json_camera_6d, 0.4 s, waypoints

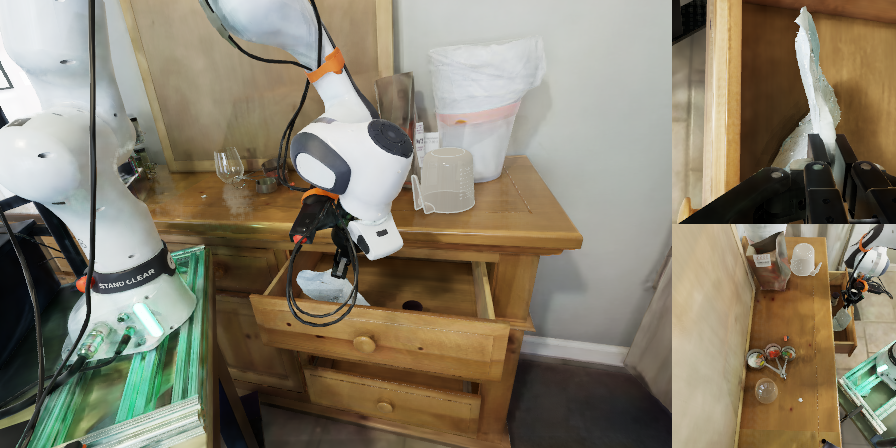R 3 100 695, -20 63 75, 24 -71 67, 9. Camera 349, -11 -88 -46
{"arm": {"position": [0.003, 0.100, 0.695], "rotation": [-0.951, -0.310, 0.006, 0.236, -0.709, 0.665], "gripper": 0.009}}

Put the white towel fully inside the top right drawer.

{"arm": {"position": [-0.008, 0.146, 0.666], "rotation": [-0.961, -0.272, 0.044, 0.234, -0.722, 0.652], "gripper": 0.000}}
